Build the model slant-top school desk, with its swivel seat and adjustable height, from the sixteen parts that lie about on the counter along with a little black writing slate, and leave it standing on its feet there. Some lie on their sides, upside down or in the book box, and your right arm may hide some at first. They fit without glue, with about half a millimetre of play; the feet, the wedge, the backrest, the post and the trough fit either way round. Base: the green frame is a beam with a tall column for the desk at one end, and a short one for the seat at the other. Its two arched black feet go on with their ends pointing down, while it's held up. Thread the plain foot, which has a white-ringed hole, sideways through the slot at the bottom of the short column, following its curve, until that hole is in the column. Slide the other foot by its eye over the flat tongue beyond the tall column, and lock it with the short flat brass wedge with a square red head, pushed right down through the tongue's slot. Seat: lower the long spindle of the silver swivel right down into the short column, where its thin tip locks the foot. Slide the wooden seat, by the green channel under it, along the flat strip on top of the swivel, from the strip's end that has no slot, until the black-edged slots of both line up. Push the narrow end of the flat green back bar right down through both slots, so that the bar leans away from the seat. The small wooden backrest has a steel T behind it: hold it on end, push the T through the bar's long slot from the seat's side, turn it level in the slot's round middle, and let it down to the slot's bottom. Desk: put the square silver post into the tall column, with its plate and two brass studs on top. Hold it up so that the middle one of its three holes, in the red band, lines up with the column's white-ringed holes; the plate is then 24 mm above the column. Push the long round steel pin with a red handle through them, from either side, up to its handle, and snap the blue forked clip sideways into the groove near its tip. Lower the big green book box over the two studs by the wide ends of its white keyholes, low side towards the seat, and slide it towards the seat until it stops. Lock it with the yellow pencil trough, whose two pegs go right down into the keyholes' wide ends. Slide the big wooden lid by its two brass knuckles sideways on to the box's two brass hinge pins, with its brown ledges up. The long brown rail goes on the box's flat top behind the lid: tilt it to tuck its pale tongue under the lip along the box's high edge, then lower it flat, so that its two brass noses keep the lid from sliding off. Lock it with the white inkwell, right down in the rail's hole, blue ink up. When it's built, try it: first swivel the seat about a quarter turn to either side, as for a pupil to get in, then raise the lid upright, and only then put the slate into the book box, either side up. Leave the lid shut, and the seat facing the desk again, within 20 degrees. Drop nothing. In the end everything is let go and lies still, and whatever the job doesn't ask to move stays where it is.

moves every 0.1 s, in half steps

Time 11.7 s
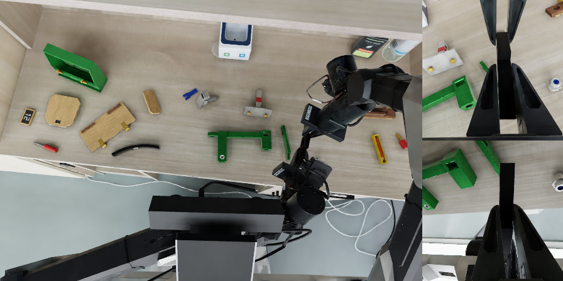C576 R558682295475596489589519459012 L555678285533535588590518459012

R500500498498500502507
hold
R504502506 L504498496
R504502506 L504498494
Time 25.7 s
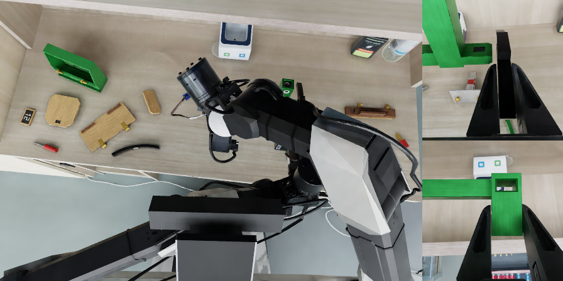C576 R506653313505582557401497513026 L550659302512524596599504486012

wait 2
L498504498
L496502498500500498490
L496502498
L494500498500498496490
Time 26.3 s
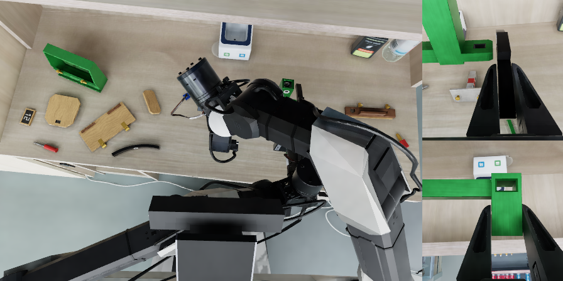C576 R506653313505582557401497513026 L550660302513524596599504486012

L496496500
L498496500
L498494502
L498496500
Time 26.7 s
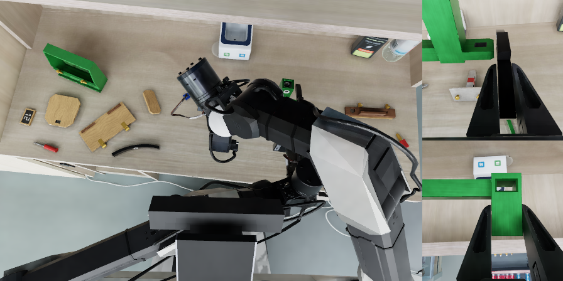C576 R506653313505582557401497513026 L549660302513524596599503486012

L500496500
L500496500
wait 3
L500496502
L498494502502502500490
L496494502
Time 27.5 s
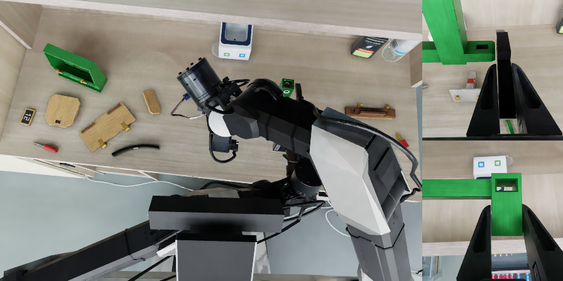C576 R506653313505582557401497513026 L549659302513523596599502486012

L492494502
L488498503
L484500505
L488498507
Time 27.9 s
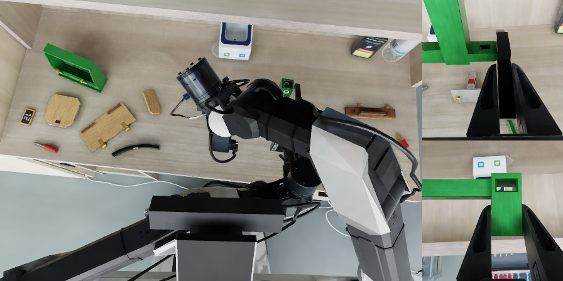C576 R506653313504582557401496513026 L548659302515523596599502484012

L484496507
L480496509
L478496509
R504500502 L478496509
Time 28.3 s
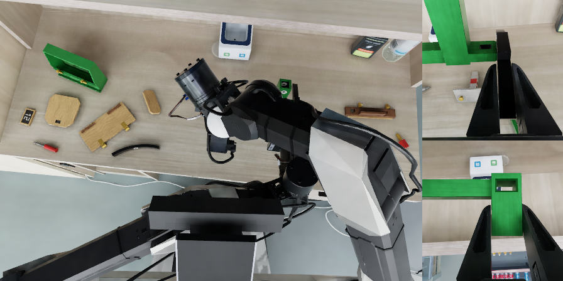C576 R505653313503582558401495512026 L547659302516523596599502483012

R506502500 L474496509500494498490
R508502502 L500500500500500500490
R510502503 L500500500
R510502503
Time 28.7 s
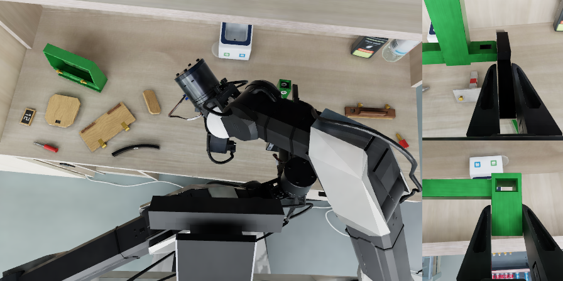C576 R505653313503582558401495512026 L546659301517523596598502482012

R506502502 L494504500
R506500502 L494500500
R506500502 L502502500
R504500502 L510504499500494504490
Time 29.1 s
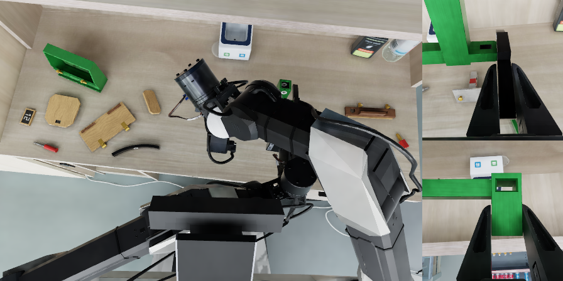C576 R505653313503582558401495513026 L547660301517523596598503482012

R504500502 L508506498500494504490
L510506499
L510506501500496504490
R496498500 L512508501
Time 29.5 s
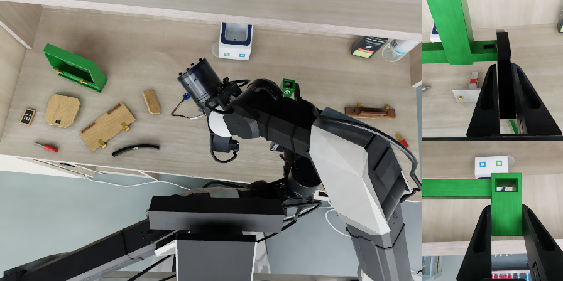C576 R507654313506582557401498513026 L548659302513523596599504486012

R492496496 L514508499500498502490
R490496497 L516510499500498502490
R492498496 L516510499
R492498496 L510508499
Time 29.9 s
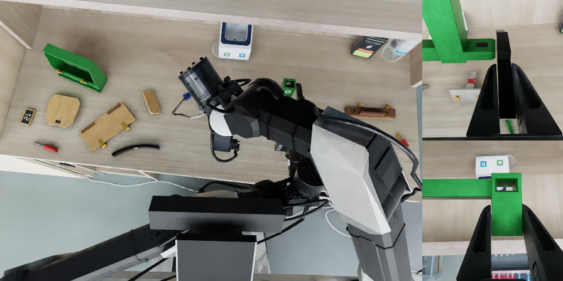C576 R507654314506582557401497514026 L550661302511523597599505488012

R494500496 L504504500
L502500498
hold
L502496500
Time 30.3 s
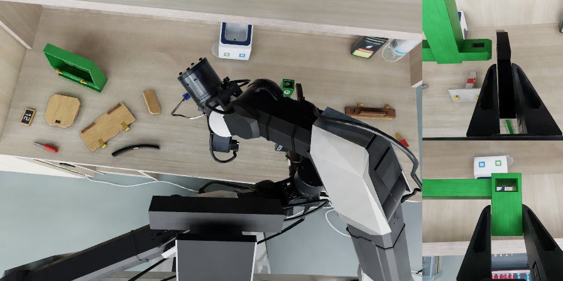C576 R506653313505582557401497513026 L550661302511523597599504488012

hold
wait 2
L500498500
L498494502500502496490
L496494502
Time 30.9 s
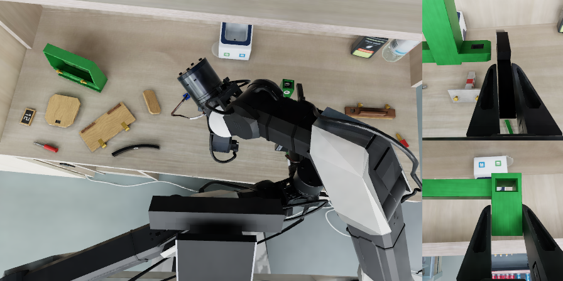C576 R506654313505582557401497513026 L550660302512523597599504487012

L490496505500502496490
L494500504
L496502502
L498504502
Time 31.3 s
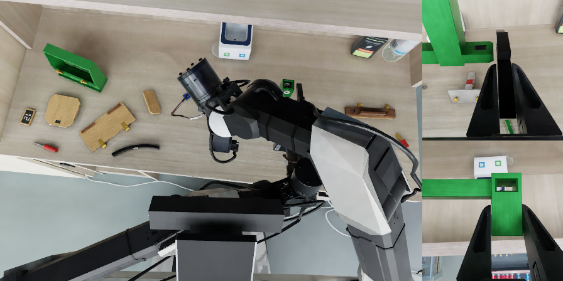C576 R506654313505582557401497513026 L550660302513523597599503486012

L498502502
hold
L498502502
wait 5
L498500500
L496500502500498500490
L494498502
L492500500
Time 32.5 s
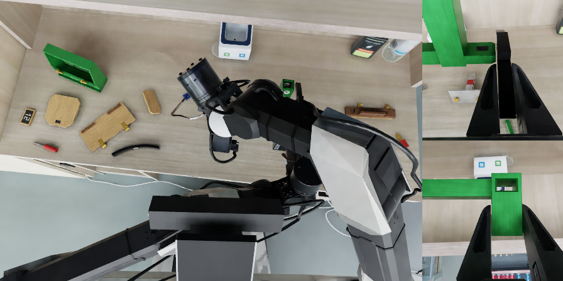C576 R506654313505582557401497513026 L549660303513522597599502486012

L488500501
L484500503
L482498505
L480498507
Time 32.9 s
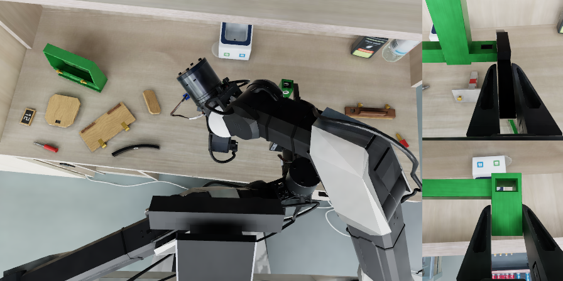C576 R506653313504582558401496513026 L547660302514522596599502486012

L480500507
L478500507
L476500509
L479500511
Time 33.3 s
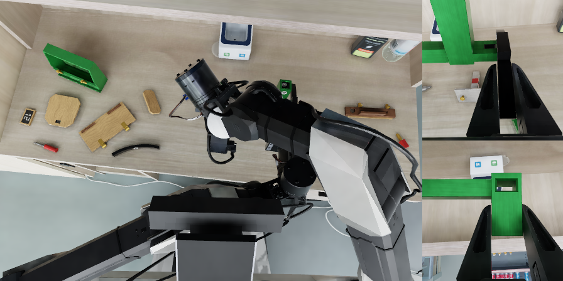C576 R505653313503581558401495512026 L546660302516522596599502484012

R504500502 L475500511
R506502502 L471498514500494500490
R508502502 L500500500500500500490
R510504503 L500500500
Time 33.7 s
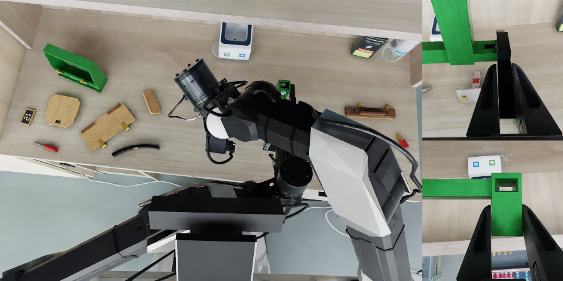C576 R504653313503581558401494512026 L545660302517522596598502482012

R510504503
R506502502 L492504500
R504502502 L492502502
R504502504 L488504505500494502490
R504502502 L482508509500490506490
R504502502 L479510511500486506490
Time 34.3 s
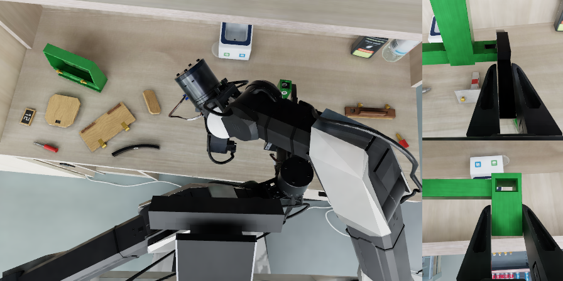C576 R505653313503582558401495513026 L545660302517522596598503482012

R504502502 L477510511500486506490
R506502502 L475508511500488506490
R506502502 L471504514500488502490
R506500502 L469502514500488502490
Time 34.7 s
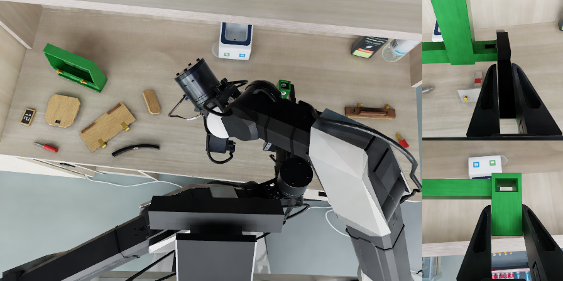C576 R504653313502582558401494513026 L544660302516522596598505483012

R508502502 L500500500500500500490
R510502501 L500500500
R510502501 L496504500
R504500500 L492504500
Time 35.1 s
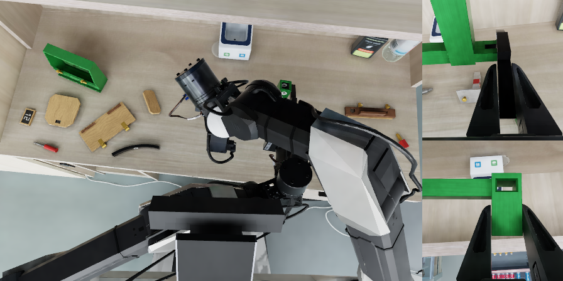C576 R505653313503582558401495513026 L545660302518522596598504481012

L492502502
R504500500 L494504502
R504500500 L496506502
R504498502 L496508502
R504498502 L498508502
L498508504
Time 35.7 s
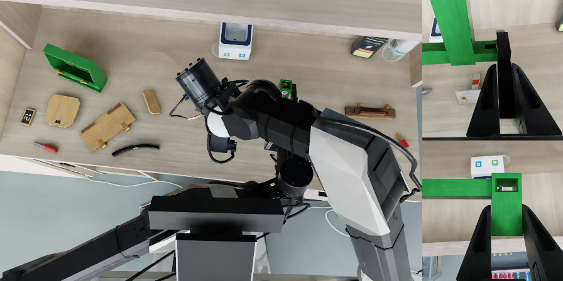C576 R505653313504581558401495513026 L546660302517522596598504481012

L500508504
L498508502
L496510502
R496498498 L494510502
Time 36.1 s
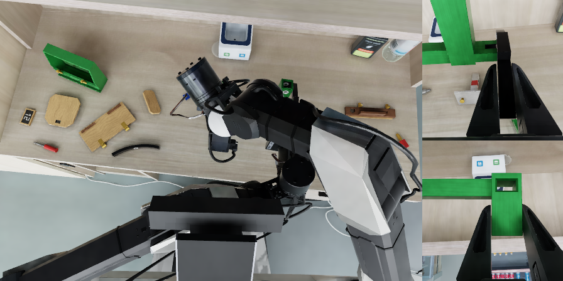C576 R506653314504581558401496513026 L546660302517521596598504482012

R496498498 L494510502
L494510502
L494510502
L494508502
L494508502
L496506504
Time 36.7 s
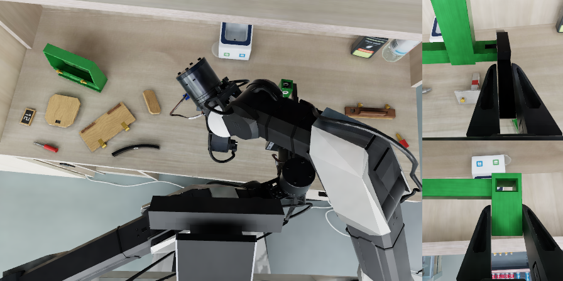C576 R506653313504581558401496513026 L546660302516522596598504483012

L496504504
L498504504
L498504504
L498502502
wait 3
L500496498
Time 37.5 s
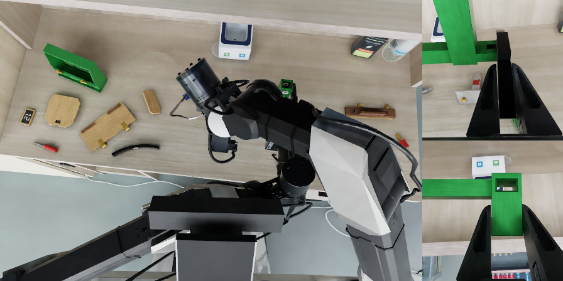C576 R506653313504582558401496513026 L546660302515522596599504483012

L500492494500498502490
L494492498
L492492500
L490494503500498500490
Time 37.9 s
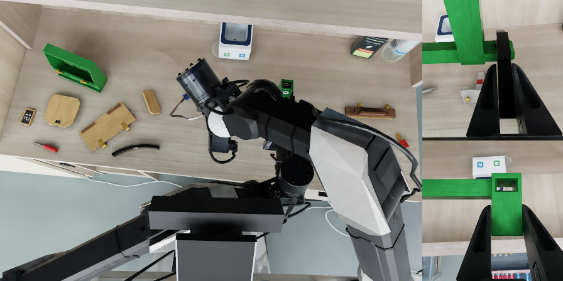C576 R506653313504582558401496513026 L544660303513522597599505485012

L496494502
L494494500
L492494500
L490494501
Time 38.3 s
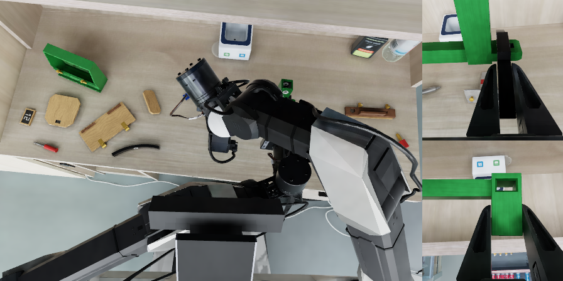C576 R506653313504582558401496513026 L542660303512522597599505486012

L490492501
L490492501
L488492501502502498490
L490492501
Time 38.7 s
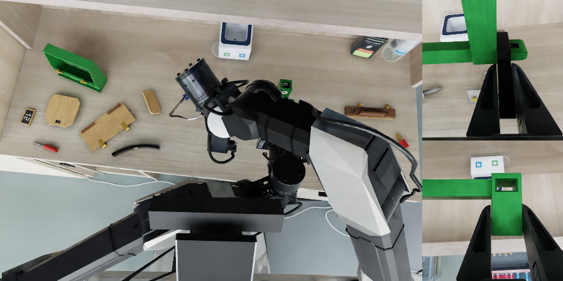C576 R505653313503582558401495513026 L540660303514522597599505485012

L494492500
R504500502 L498492500
R504500502 L498492502
R504502502 L498492500
R504502502 L498492502
R504502502 L498492502
R504502502 L498494500
R504502500 L500500500
R504502500
R504502500
R504502500
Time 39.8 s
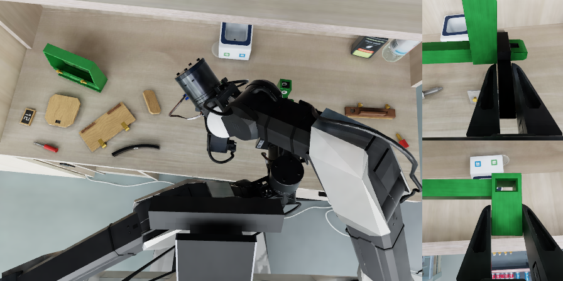C576 R505653313503581558401495513026 L540660303514522597599505485012

L498500500500500500516
L500500500500500500516
L500498500500500500513
L504498498
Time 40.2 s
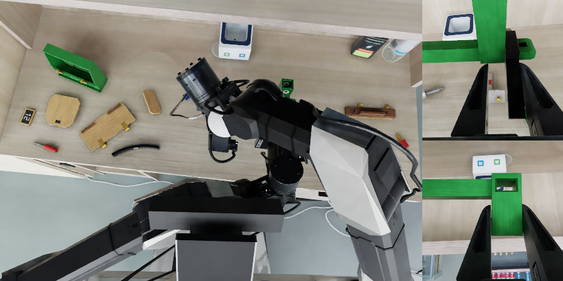C576 R506653314505581558401496513026 L539660304513522597599505486027

R496500498 L504498498
R496500498 L504496498
R494500500 L504498498
R496500500 L504484492
R496502498 L505470486
L506456472
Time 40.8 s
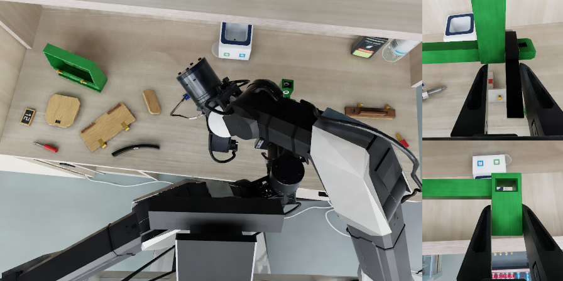C576 R506653313504581558401496513026 L539659303512522597599507486027

L506446462
L503466448
L502492436502504496500
R496486502 L502528428498506494507
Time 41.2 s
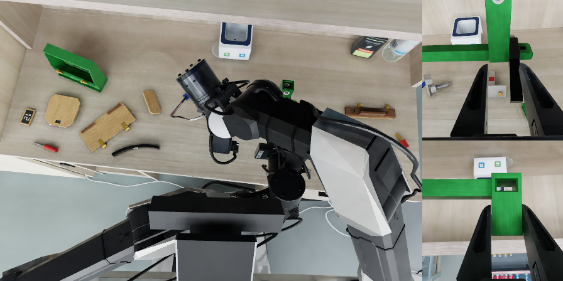C576 R506653313505582557401497513026 L537653297511521597599504488027

R496472504 L500548424493506490507
R494450506 L494568424491502482505
R492436506 L490590422487502483500
R470432510512494505490 L478602421485500477500
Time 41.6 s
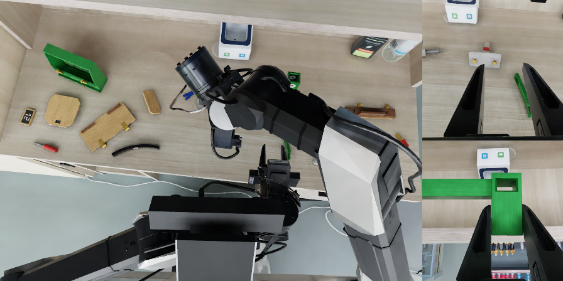C576 R508646314507582557401498514026 L535665285511525596599491491034

R448442509518488505490 L468594424482498469500
R418466509526484505490 L446582431482494461500
R396480510532484506490 L428574438480490459500
R394526502529496520490 L407558453477484455500
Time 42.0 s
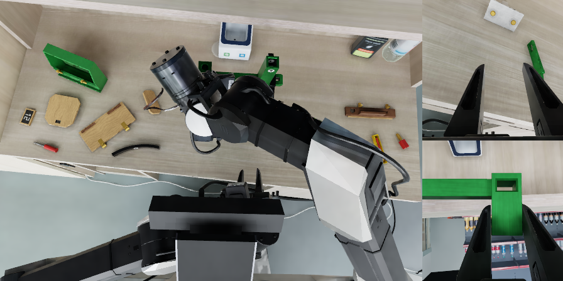C576 R492637318497568573401491505026 L521684273511535593590457505034

R402564495522506533490 L398536468475482453500
R451574483512514543490 L393512484475480455500
R489564477507518554490 L388500498476478461500
R518540469489504523490 L388488506476476463500
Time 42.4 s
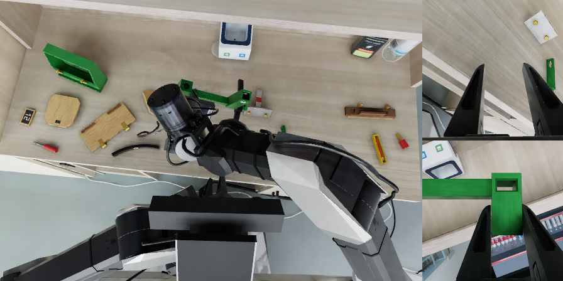C576 R484652314487562577407465512026 L499688271509547588568433529034

R528522468475488489490 L386482510476476465500
R527518476470484470490 L386478510476474469500
R519524481470484460490 L384478510474472471500
R505524480480488471490 L386478506472472473500
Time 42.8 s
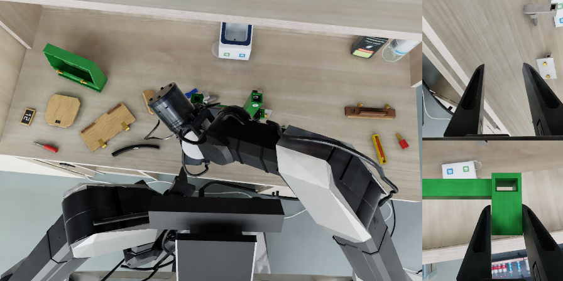C576 R490657308495578562401488507026 L476685274503560580543427553034

R497520478491494486490 L382480503473470475500
R495510482496498496490 L382484497471466478500
R493500486 L379488491467464478500
R489496489 L385496490459460480500
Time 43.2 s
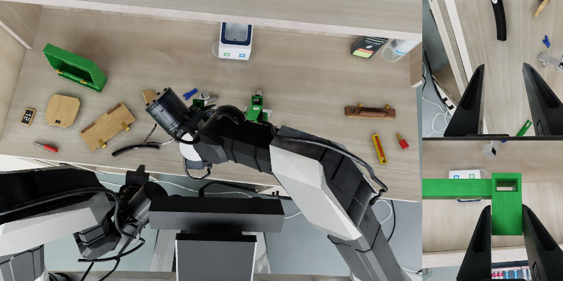C576 R491660306499580560400493507026 L453683273496577564516437576034

R491496490 L389502490453456481500
R492494494 L421508514447454485500
R494492496 L450510543445454489500
R494492498 L489520587446458497500
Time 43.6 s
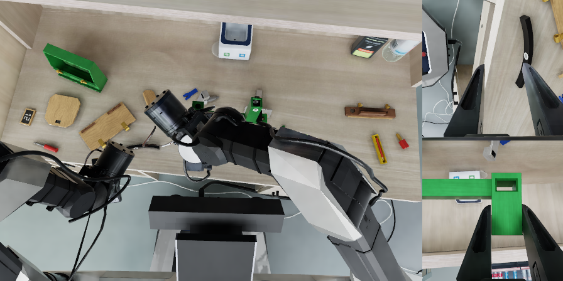C576 R491660305499580559400494507026 L437686273488594531489468594034

R492492498 L506530610446460505500
R494494498 L518542601453468511500
R494494498 L519548589455470515500
R496496498 L517538559469480512500
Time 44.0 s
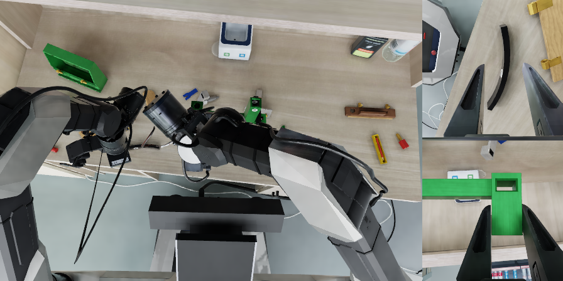C576 R490660305498580560400493506026 L437692290477597497468496595034

L516526533482490505500
L515512513494496500500
L512502501
L512502497
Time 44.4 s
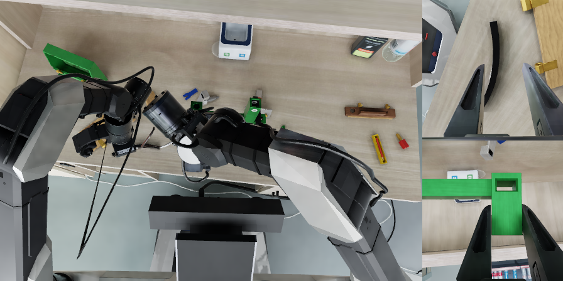C576 R490659305498580560400493506026 L438694294475596491465499593034

L512502497
L510502495
L510500495
L508500498
L508500498
L504500498
